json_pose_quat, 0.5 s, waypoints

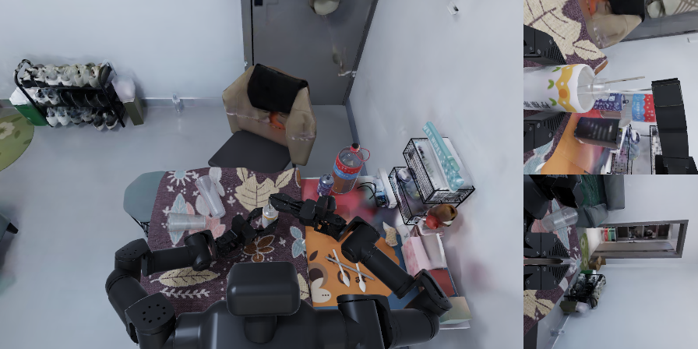R 478 -63 225, 50 86 -13, 87 -50 0, 7. L 483 -61 77, 63 -73 -26, -76 -65 0, 63. Camera -90 5 1245, 55 -2 -83, -3 -100 1
{"right": {"position": [0.478, -0.063, 0.225], "rotation": [0.329, -0.652, -0.377, -0.570], "gripper": 0.007}, "left": {"position": [0.483, -0.061, 0.077], "rotation": [0.255, 0.721, -0.333, 0.552], "gripper": 0.063}}

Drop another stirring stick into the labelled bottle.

{"right": {"position": [0.477, -0.065, 0.203], "rotation": [0.331, -0.655, -0.375, -0.567], "gripper": 0.000}, "left": {"position": [0.483, -0.062, 0.077], "rotation": [0.256, 0.720, -0.333, 0.553], "gripper": 0.059}}
